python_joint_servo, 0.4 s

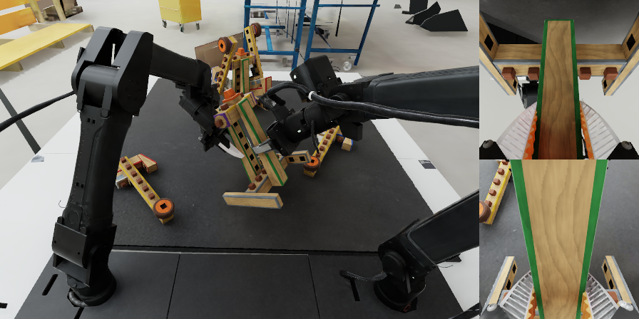R joints 38 75 49 -22 -17 -19, 269 -42 195, 38 61 -70, 85 -52 1, 31. L joints -21 126 97 -75 59 -73, 299 8 158, -45 -74 -50, 86 -52 0, 31. Camera -218 11 557, 77 0 -64, 1 -100 1
right.servo_j([0.663, 1.304, 0.850, -0.387, -0.301, -0.328])
right.gripper.move(0.031)
left.servo_j([-0.362, 2.195, 1.688, -1.308, 1.023, -1.270])
left.gripper.move(0.031)

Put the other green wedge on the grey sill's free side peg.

right.servo_j([0.671, 1.328, 0.847, -0.374, -0.326, -0.335])
right.gripper.move(0.019)
left.servo_j([-0.364, 2.174, 1.697, -1.355, 1.099, -1.269])
left.gripper.move(0.019)
